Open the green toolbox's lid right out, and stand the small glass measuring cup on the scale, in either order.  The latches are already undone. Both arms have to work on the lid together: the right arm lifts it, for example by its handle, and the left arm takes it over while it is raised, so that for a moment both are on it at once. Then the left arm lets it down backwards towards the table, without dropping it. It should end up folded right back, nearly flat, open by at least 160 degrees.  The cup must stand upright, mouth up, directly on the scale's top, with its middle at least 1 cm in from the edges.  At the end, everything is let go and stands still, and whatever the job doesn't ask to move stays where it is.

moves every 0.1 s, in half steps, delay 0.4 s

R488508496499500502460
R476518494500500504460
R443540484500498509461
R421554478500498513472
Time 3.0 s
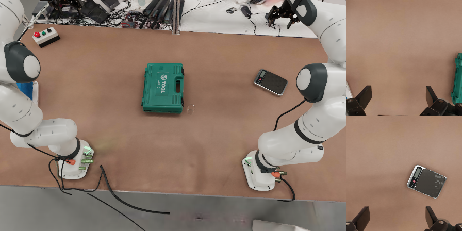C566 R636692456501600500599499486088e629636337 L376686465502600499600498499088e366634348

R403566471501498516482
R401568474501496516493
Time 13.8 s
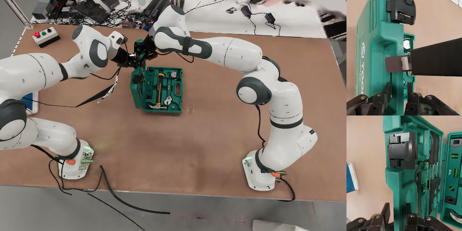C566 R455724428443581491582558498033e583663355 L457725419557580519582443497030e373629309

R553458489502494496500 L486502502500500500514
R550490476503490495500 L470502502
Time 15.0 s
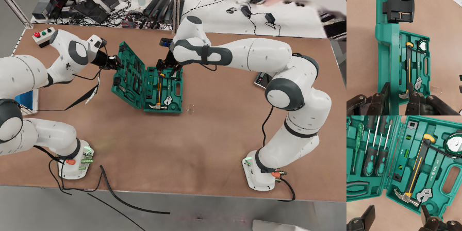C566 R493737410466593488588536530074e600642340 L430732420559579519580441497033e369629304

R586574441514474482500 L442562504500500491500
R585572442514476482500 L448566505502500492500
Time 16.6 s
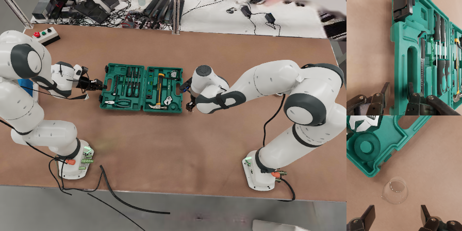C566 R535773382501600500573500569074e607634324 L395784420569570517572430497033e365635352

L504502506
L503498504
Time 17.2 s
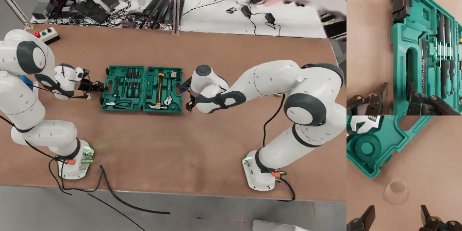C566 R535773383501600500573500568074e607634324 L395790420570569518571429497039e365638358

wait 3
R494510504 L494490499
R489520508 L487484498
R480546512 L469466491
R478564516 L456454484
R486572511 L447430480
R495566506 L446418479
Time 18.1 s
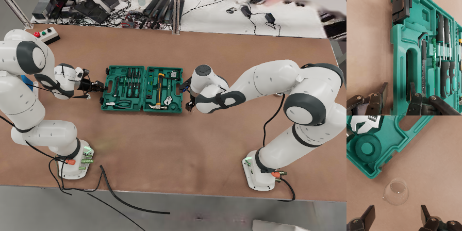C566 R535774383501600500573500568074e606634325 L395789421570569519571429497039e365638357

R501544503 L462418483
R499530502 L474428485
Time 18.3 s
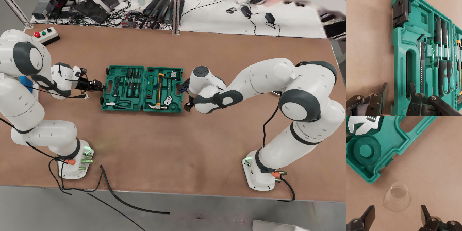C566 R533779384501600499573500568074e604636330 L391785421570569519571429497039e363636354

R498512504502500501460 L488456489
R496506503502500501460 L490472493
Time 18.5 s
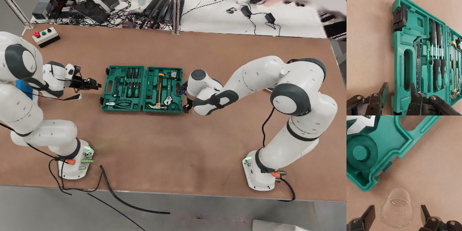C566 R532786384501600499573500568074e601640336 L386777419570569519570429497039e362633345

R497502501502500501460 L495492493
R499502502500500500460 L496502494
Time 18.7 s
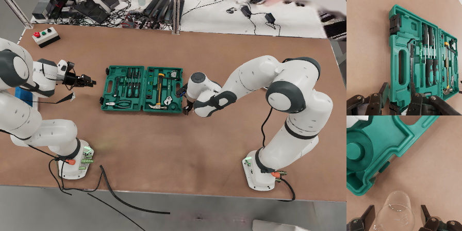C566 R532790384501600499573500568074e599641338 L382768418570568520570429497039e361630336

R499502502500500500460 L498504495
R501502503499500502460 L498504495
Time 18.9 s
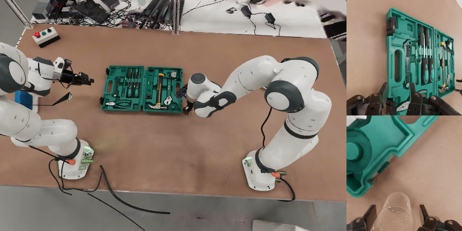C566 R532791385501600500573500568065e599642339 L381764418570569519570429497039e361629331

R501502503499500502460 L497504496
R499502502500500500460 L497504496
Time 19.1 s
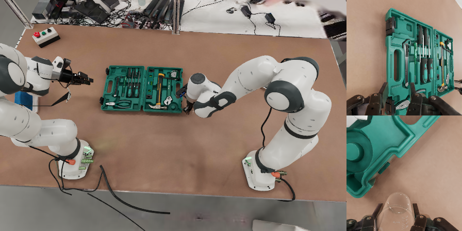C566 R532791384501600500573500568047e599642339 L381763418570569519570429497039e361629330

hold
hold
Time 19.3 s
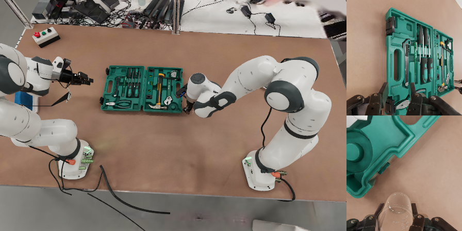C566 R531791385501600500573500568045e599642339 L381763417570569519570429497039e361629330

hold
hold
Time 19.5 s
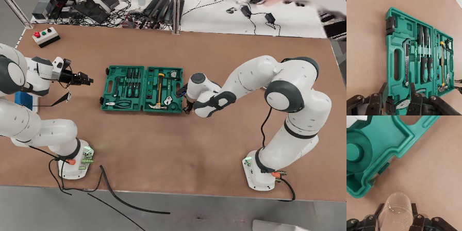C566 R532791385500600500573500568045e599642339 L381763417570569519570429497039e361629330

R500486500
R500470500
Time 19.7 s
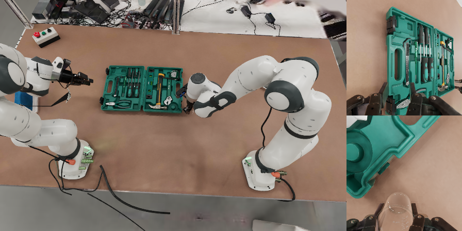C566 R532791385500600500573500568045e599642339 L380763417570569519570429497039e361629330

R510436503
R519412503
R546426510
R565454517
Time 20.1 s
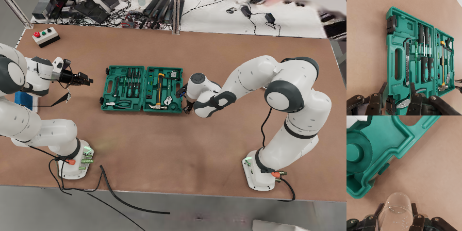C566 R531790385500600500573500568045e599641338 L380763417570569518570429497039e361629330

R596488531
R615494543
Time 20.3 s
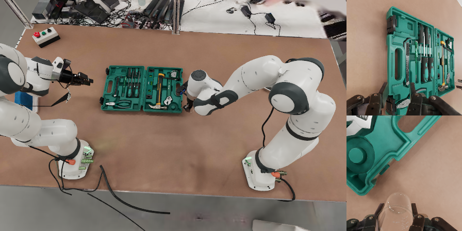C566 R533781387500600500573499568045e603638333 L380763417570569518570429497039e361629330

R625496546
R623496545
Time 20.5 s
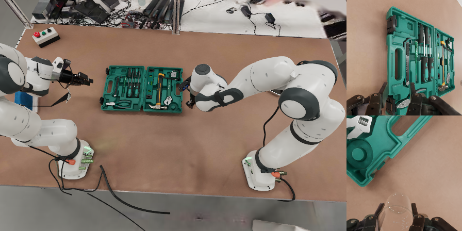C566 R539776388501600500573499568045e607635328 L380763417570569518570429497039e361629330

R620496546
R622496547
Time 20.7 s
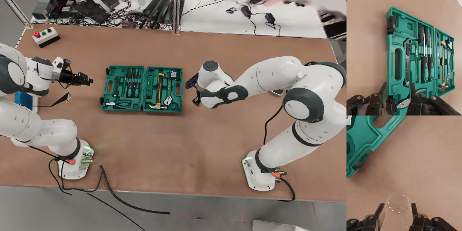C566 R548776392501600500573499568045e610634327 L380763417570569518571429497039e361629330

R622496547
R620496546
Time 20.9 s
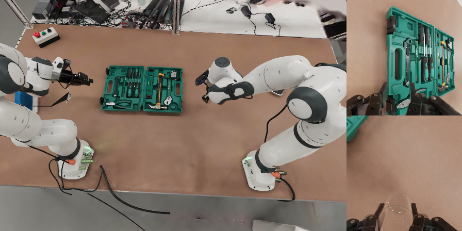C566 R561776398501600500573499568045e613633325 L380763417570569518571429497039e361629330

R620496546
R620496547
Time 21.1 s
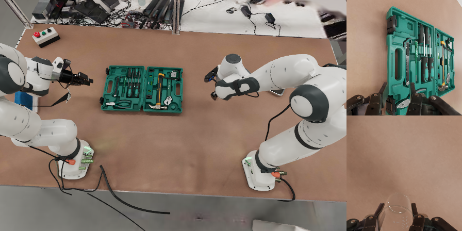C566 R575776403501600500573499568045e616632325 L380763417570569518571429497039e361629330

R617498548
R619500549
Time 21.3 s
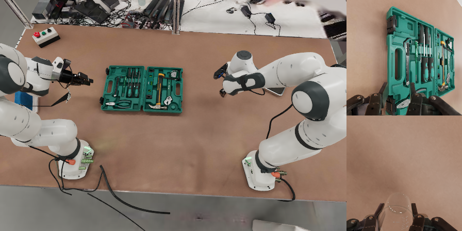C566 R588776408501600500573499568045e619632326 L380763417570569518571429497039e361629330

R619498549
R618496551
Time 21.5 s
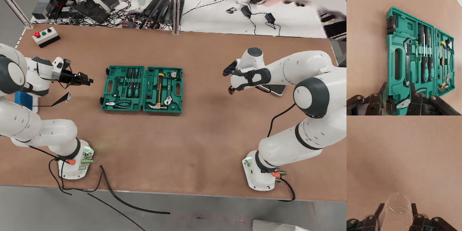C566 R601775413501600500573499568045e621632327 L380763417570569518571429497039e361629330

R616496550
R616498550
